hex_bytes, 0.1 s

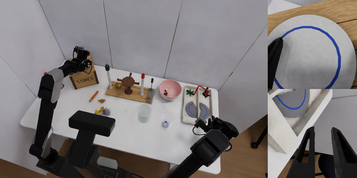R 434 855 421, 23 42 88, 43 -85 30, 19. L -351 804 819, -24 56 79, 97 19 16, 97. Camera 965, 0 81 59, 100 0 0

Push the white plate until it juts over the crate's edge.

800800800800800800CAB800800800800800800002
